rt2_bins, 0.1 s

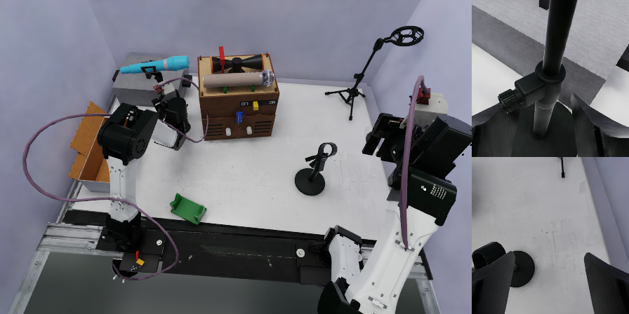R 215 -365 345, 92 -14 -37, -15 -99 0, 67. L 512 293 106, 82 56 -4, 57 -82 10, 46. Camera -188 -13 849, 53 2 -85, 7 -100 2

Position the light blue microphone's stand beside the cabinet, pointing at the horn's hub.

0 128 128 128 128 128 128 55 128 128 129 128 128 128 118
